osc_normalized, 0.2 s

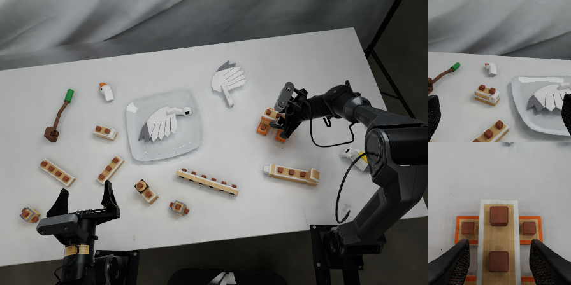R 382 -211 57, 32 50 -81, 84 -54 0, 50. L 180 306 193, 99 4 -16, 4 -100 4, 100. Camera -20 -13 840, 40 1 -92, -11 -99 -6

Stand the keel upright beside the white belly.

[-0.007, -0.012, 0.014, 0.000, 0.001, 0.003, -0.04, 0.000, 0.000, 0.000, 0.000, 0.000, 0.000, -1.00]
